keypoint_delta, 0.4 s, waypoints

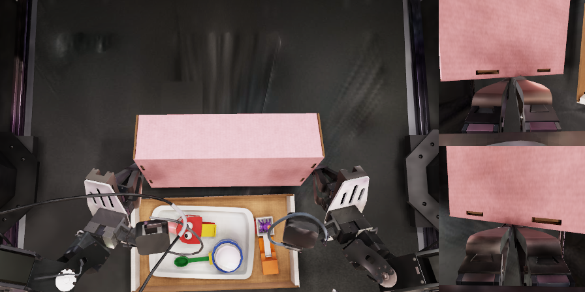R 175 614 35, -29 65 70, -3 -74 68, 0. L -145 607 31, 28 65 71, 2 74 -68, 0. Camera 717, 0 99 12, 100 0 0

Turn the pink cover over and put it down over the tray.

R494471529485524461485530466 L504475527512525461512531466
